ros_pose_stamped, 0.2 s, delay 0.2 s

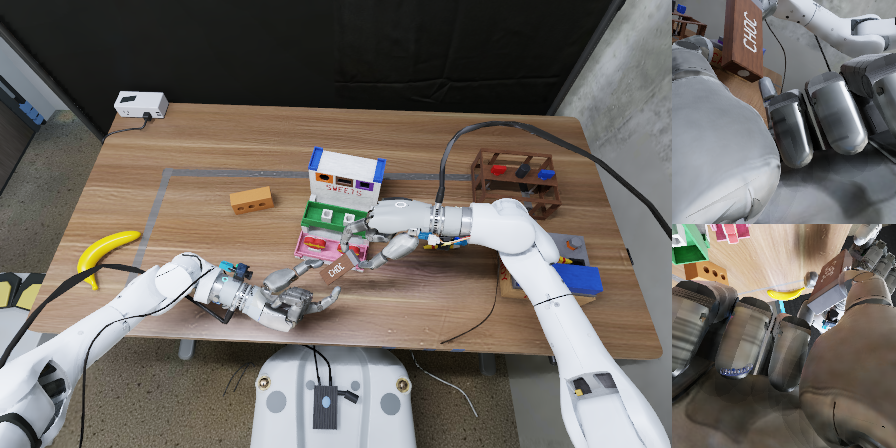R 425 -38 199, -32 52 -79, -71 -69 -17, 29, tips -63 -145 229, -61 -185 230, -28 -145 132, -7 -147 129, 13 -153 122. L 400 19 156, 46 -79 40, -80 -56 -21, 50, tips -72 138 219, -73 202 220, -33 152 123, -12 153 120, 8 159 113. Camera 157 1 848, 46 0 -89, 1 -100 0
right_pose: {position: {x: 0.4253, y: -0.0382, z: 0.1990}, orientation: {x: -0.881, y: 0.345, z: 0.257, w: 0.195}}
right_gripper: {position: 0.0294}
right_thumb: {thumb_x: -0.0626, thumb_y: -0.1452, thumb_z: 0.2295}
right_index: {index_x: -0.0610, index_y: -0.1850, index_z: 0.2304}
right_middle: {middle_x: -0.0282, middle_y: -0.1452, middle_z: 0.1317}
right_ring: {ring_x: -0.0072, ring_y: -0.1468, ring_z: 0.1291}
right_little: {little_x: 0.0126, little_y: -0.1529, little_z: 0.1221}
left_pose: {position: {x: 0.3999, y: 0.0194, z: 0.1560}, orientation: {x: 0.439, y: -0.327, z: 0.768, w: 0.333}}
left_gripper: {position: 0.0505}
left_thumb: {thumb_x: -0.0716, thumb_y: 0.1384, thumb_z: 0.2195}
left_index: {index_x: -0.0735, index_y: 0.2019, index_z: 0.2202}
left_middle: {middle_x: -0.0326, middle_y: 0.1518, middle_z: 0.1225}
left_ring: {ring_x: -0.0116, ring_y: 0.1532, ring_z: 0.1202}
left_little: {little_x: 0.0083, little_y: 0.1595, little_z: 0.1132}

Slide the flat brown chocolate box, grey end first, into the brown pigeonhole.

right_pose: {position: {x: 0.4248, y: -0.0384, z: 0.1985}, orientation: {x: -0.881, y: 0.345, z: 0.257, w: 0.195}}
right_gripper: {position: 0.0161}
right_index: {index_x: -0.0609, index_y: -0.1849, index_z: 0.2304}
left_pose: {position: {x: 0.3995, y: 0.0158, z: 0.1572}, orientation: {x: 0.439, y: -0.327, z: 0.767, w: 0.336}}
left_gripper: {position: 0.0163}
left_thumb: {thumb_x: -0.0671, thumb_y: 0.1480, thumb_z: 0.2180}
left_index: {index_x: -0.0685, index_y: 0.1894, index_z: 0.2193}
